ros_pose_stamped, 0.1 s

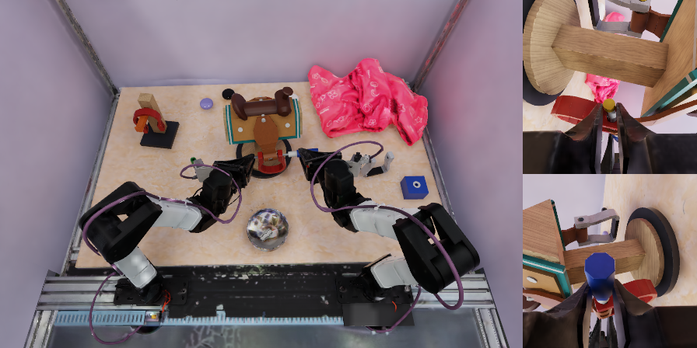R 357 -129 140, 94 19 -27, -25 -11 -96, 22. L 353 33 122, 94 -25 -25, 26 2 97, 12. Camera -161 -26 951, 49 2 -87, 0 -100 -3
right_pose: {position: {x: 0.3569, y: -0.1287, z: 0.1401}, orientation: {x: -0.631, y: 0.487, z: -0.394, w: 0.458}}
right_gripper: {position: 0.0219}
left_pose: {position: {x: 0.3532, y: 0.0327, z: 0.1223}, orientation: {x: 0.604, y: 0.508, z: 0.353, w: 0.503}}
left_gripper: {position: 0.0117}

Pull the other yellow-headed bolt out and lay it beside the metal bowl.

right_pose: {position: {x: 0.3579, y: -0.1157, z: 0.1382}, orientation: {x: -0.631, y: 0.488, z: -0.393, w: 0.457}}
right_gripper: {position: 0.0071}
left_pose: {position: {x: 0.3531, y: 0.0328, z: 0.1221}, orientation: {x: 0.604, y: 0.508, z: 0.353, w: 0.503}}
left_gripper: {position: 0.0000}
